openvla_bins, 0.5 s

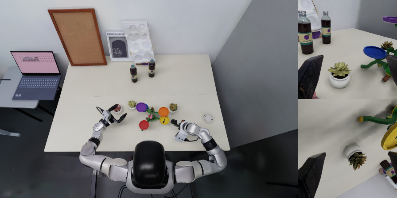R 178 154 944, -26 0 97, -87 -43 -24, 82. L -173 66 952, 73 -65 22, 68 63 -39, 81. Camera 1030, 1 -44 -90

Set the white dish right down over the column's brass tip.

170 121 150 143 156 116 255 95 129 138 101 102 129 255
